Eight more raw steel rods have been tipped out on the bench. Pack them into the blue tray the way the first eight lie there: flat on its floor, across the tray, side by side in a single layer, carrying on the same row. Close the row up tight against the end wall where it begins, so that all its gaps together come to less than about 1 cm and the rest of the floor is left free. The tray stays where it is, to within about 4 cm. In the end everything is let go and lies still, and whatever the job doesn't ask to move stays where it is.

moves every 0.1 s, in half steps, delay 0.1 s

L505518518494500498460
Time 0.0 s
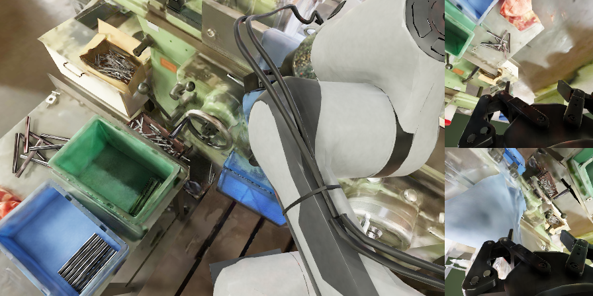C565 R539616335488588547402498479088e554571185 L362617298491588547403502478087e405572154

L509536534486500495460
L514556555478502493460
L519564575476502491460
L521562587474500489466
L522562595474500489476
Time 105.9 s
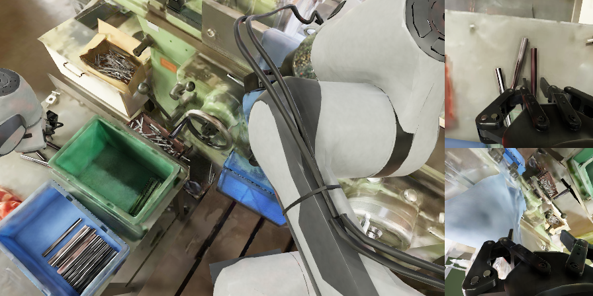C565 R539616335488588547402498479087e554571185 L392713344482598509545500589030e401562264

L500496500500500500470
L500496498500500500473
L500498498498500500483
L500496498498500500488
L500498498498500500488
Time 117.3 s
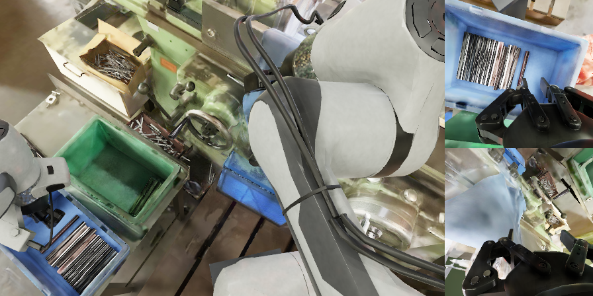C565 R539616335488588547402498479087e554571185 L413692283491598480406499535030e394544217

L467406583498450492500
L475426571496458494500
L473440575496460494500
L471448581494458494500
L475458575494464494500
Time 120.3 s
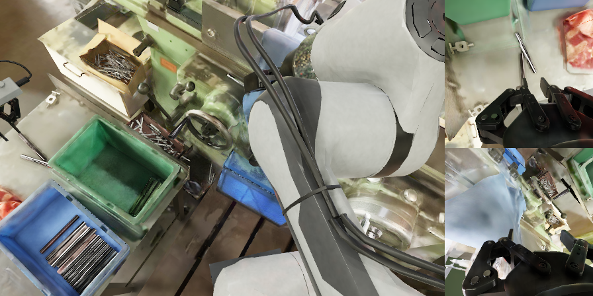C565 R539616335488588547402498479087e554571185 L381691339513598482431496427030e392556256

L495484536506494494500
L495480534508494494500
L495478532508496496500
L495478532508496496500
L497478530506496496500
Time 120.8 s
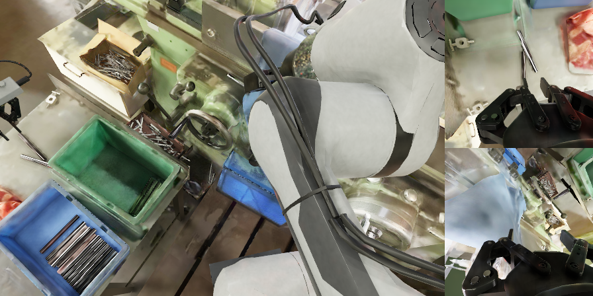C565 R539616335488588547402498479087e554571185 L381692339513598483433496426030e392557257

L497480526506498496500
L497486516
L500492506
hold
L502498496
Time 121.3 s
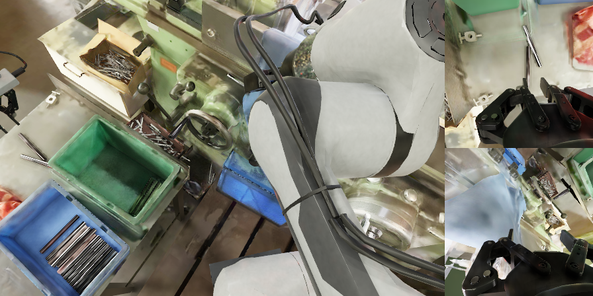C565 R539616335488588547402498479087e554571185 L380689343515598487434500424030e392557257

L502500494
L502500494
L502500494
L502500494
L502500494
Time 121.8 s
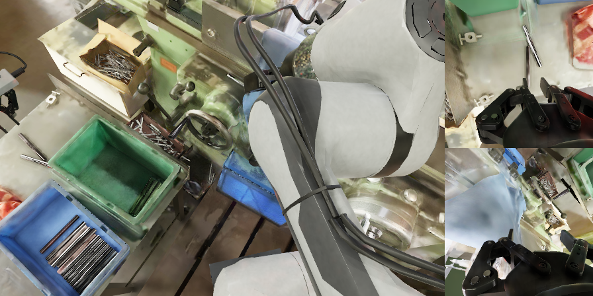C565 R539616335488588547402498479087e554571185 L380689343515598487433500425030e392557257

L502500496
L502500496
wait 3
L504528494
L508558490
L508558490
L508572494
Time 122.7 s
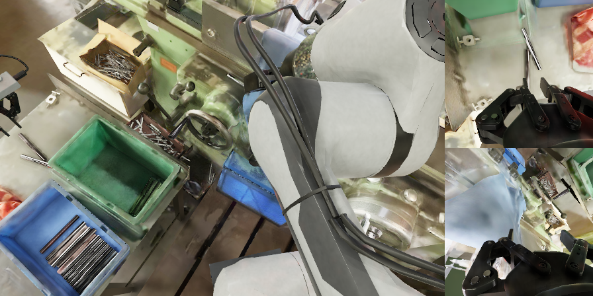C565 R539616335488588547402498479087e554571185 L381692341516598485433499425030e392557258

L508574500
L510572502
L510566502
L506548504
L506540506
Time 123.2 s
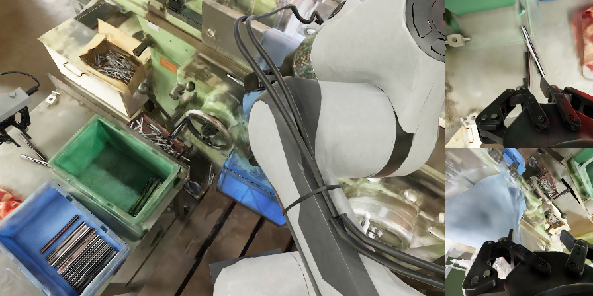C565 R539616335488588547402498479087e554571185 L383703339516597484433498425030e393561263

L504534506
L506532506
L506532506
L504530506
L504530506
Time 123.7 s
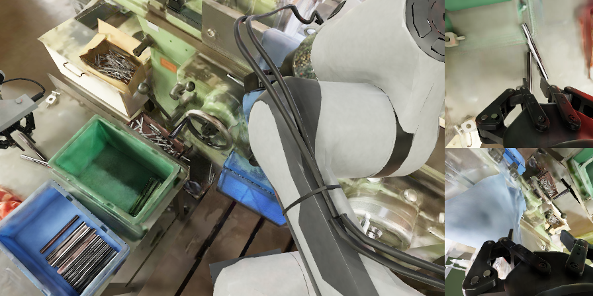C565 R539616335488588547402498479087e554571185 L383708339516597484433498425030e394563266

L504530506
L504526506
L504520506
L502514508
L502510508
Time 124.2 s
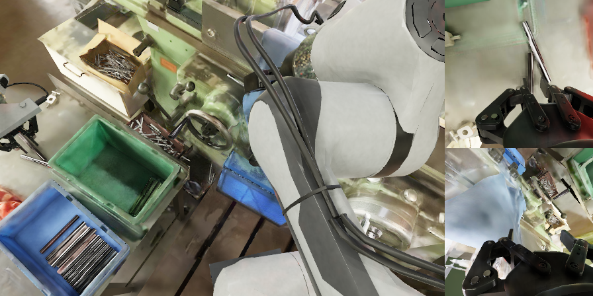C565 R539616335488588547402498479087e554571185 L384711338515597484433498425030e394564267

L502510508
L502510508
L500508506
L500506502
hold
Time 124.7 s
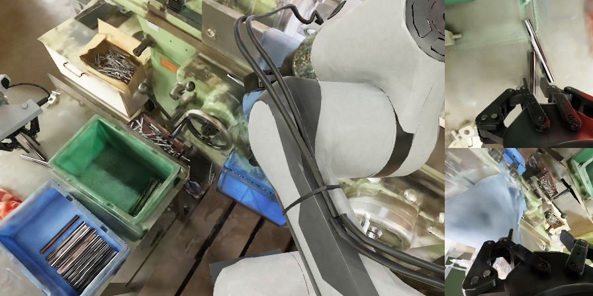C565 R539616335488588547402498479087e554571185 L384712339515598486433500425030e393565268

hold
hold
hold
hold
L500498500498500500470
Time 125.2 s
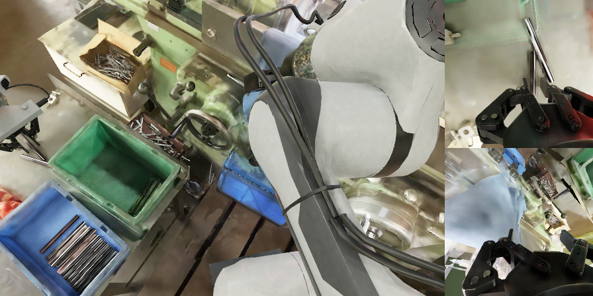C565 R539616335488588547402498479087e554571185 L384713339515598486433500425030e393565268

L500498500498500500470
L500498500498500500473
L500498500498500500483
L500498500498500500488
L500498500498500500488
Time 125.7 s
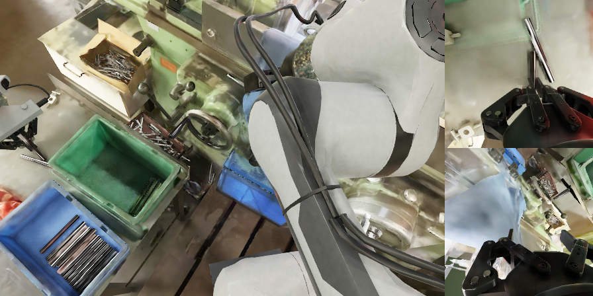C565 R539616335488588547402498479087e554571185 L384713339515598486433500425012e393564267

L500498500498500500488
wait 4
L500472500500504500490
L500446498500508500490
L505418486500524502490
L507396472502538506490
L514388455504548506490
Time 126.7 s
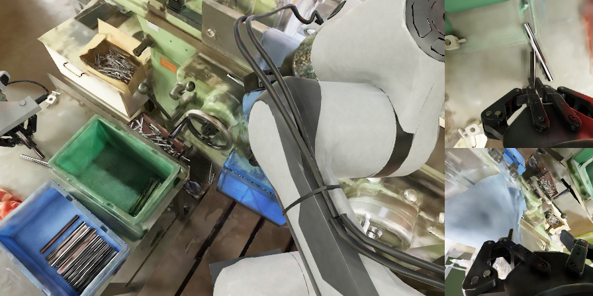C565 R539616335488588547402498479087e554571185 L385706340514598484428499431012e393561263

L523390437504554506490
L527400415504556506490
L530408405502556506490
L534416397502556506490
L536420395504556506490
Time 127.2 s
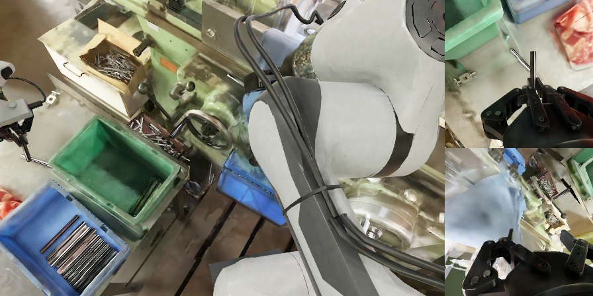C565 R539616335488588547402498479087e554571185 L390689330505598481410497458012e394552248

L538424393504556506490
L540428394504558504490
L540434394504556504490
L538440395504554504490
L527456415504542504490
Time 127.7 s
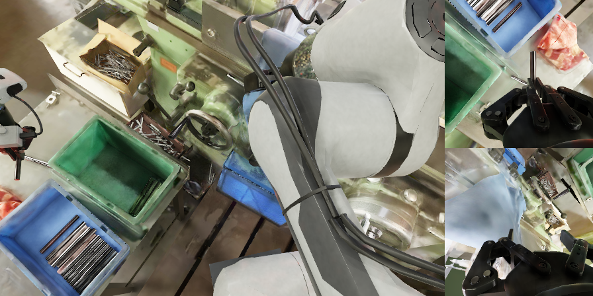C565 R539616335488588547402498479087e554571185 L398678315497598480401495489012e394546230

L527462415504542502490
L529464413504546502490
L523472427504538502490
L527474421504540504490
L529478415504544504490
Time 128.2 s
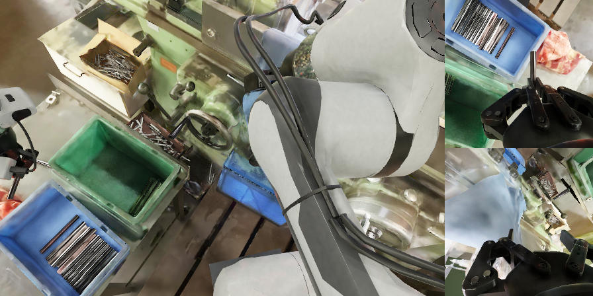C565 R539616335488588547402498479087e554571185 L403672304492598481401494510012e393545216

L523482427504538502490
L527494421504542502490
L527504417504544502490
L521506431504538502490
L516522439504538502490
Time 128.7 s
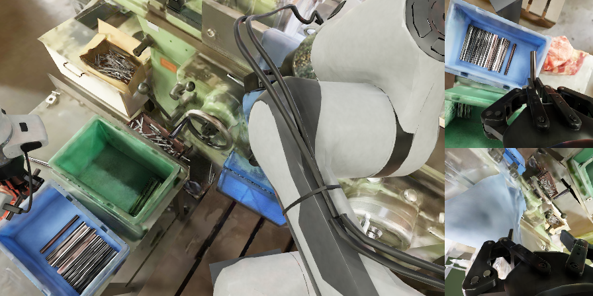C565 R539616335488588547402498479087e554571185 L410671291488598482406494532012e391545205

L512530450504536502490
L510538458506536500490
L509536470508530500490
L507536482508526500490
L502532492508524498490
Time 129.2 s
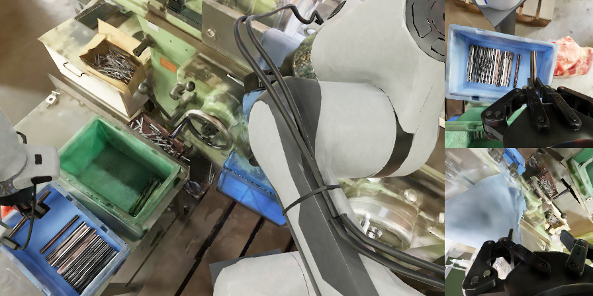C565 R539616335488588547402498479087e554571185 L412677282483597482413494550012e389546201

L502530498508522498490
L502528502508518498490
L502530502508518500490
L504530502506516500490
L504530502506516500490
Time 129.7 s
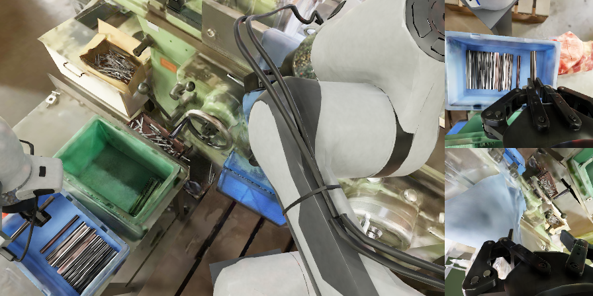C565 R539616335488588547402498479087e554571185 L412681281483597485418494556012e389545202

L504526504506514500490
L504520504506512500490
L504516504506510498490
L504512504506510498490
L504510504506508498490
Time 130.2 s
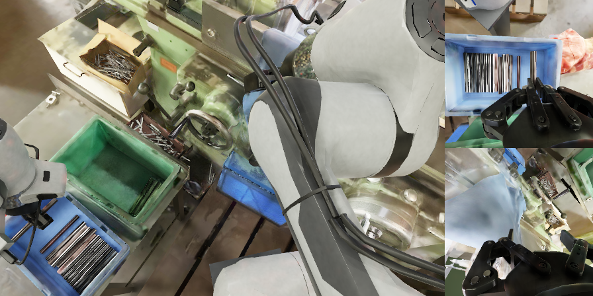C565 R539616335488588547402498479087e554571185 L412683281482597485419494559012e390545204

L504510504506508498490
L502508502506506500490
L500506500
hold
hold
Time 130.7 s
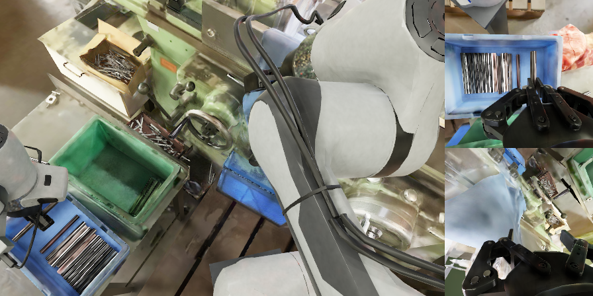C565 R539616335488588547402498479087e554571185 L413684281482598488422493562012e390545204

hold
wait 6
L496520500502498504490
L492544498506498506490
L490574498506498506490
L490598496502498506490
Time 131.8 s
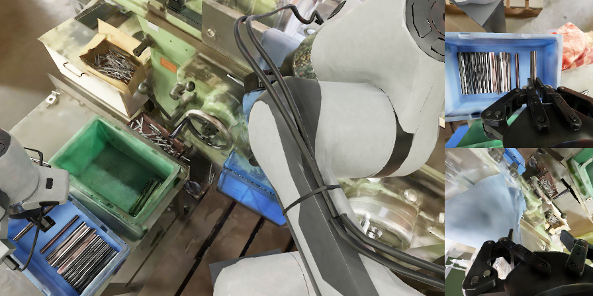C565 R539616335488588547402498479087e554571185 L413686282480598491422490562012e391545205

L492604496
L494602498496496502490
L498596500494496502490
L500582502494496500490
L500570502492496500490
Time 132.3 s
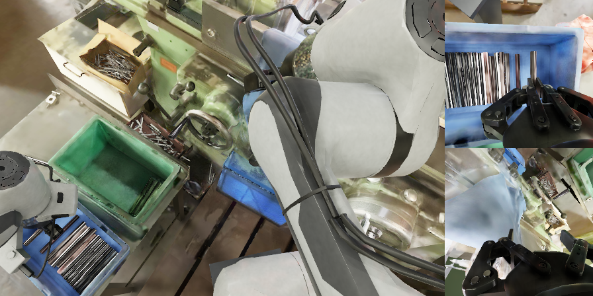C565 R539616335488588547402498479087e554571185 L411702280479597493423488562012e397545221

L502558506494498498490
L502550510494498498490
L500544512494496498490
L502534508496496500490
L502524508
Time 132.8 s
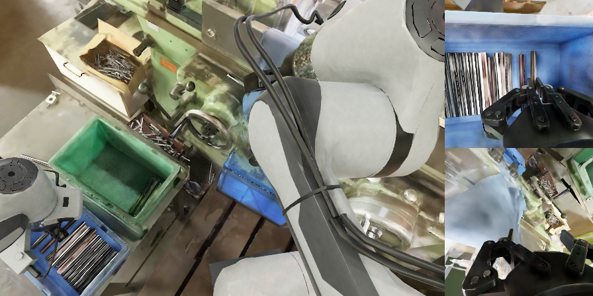C565 R539616335488588547402498479087e554571185 L412709280480598491423490562012e400546231

L506518502
L508514500
L512512496
L516512495
L514512495498498500514
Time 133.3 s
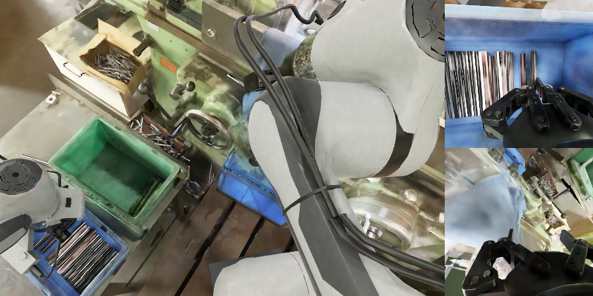C565 R539616335488588547402498479087e554571185 L413710280480598491422490562012e400547233

L510512496496498500506
L506512496496498500506
L506512496
L506512496
L504512496
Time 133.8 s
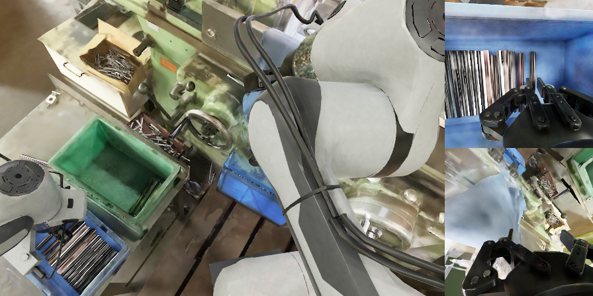C565 R539616335488588547402498479087e554571185 L413710279480598491423490563017e401547234

L504512498
L504510500
L506506502
L504504500
hold
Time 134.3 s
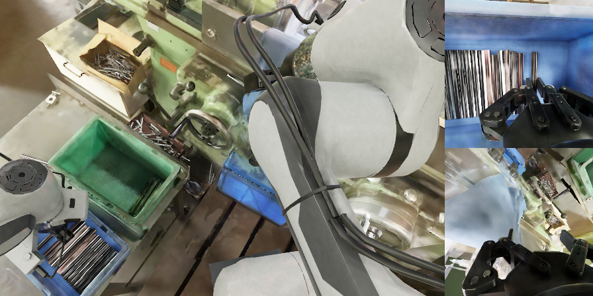C565 R539616335488588547402498479087e554571185 L414711279480597489422491562017e401548235

hold
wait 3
L502472496500504500500
L504446496500508500500
L502412502498524498500
L496382506496540498500
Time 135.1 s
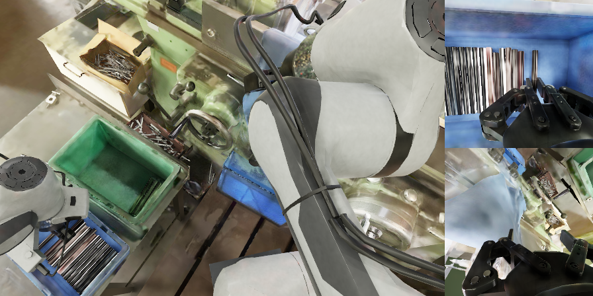C565 R539616335488588547402498479087e554571185 L415710279481598488422492562017e401547233

L481364523496550496513
L471358537496554494513
L462366553496554494510
L456378562494554494500
L453394572494554494500
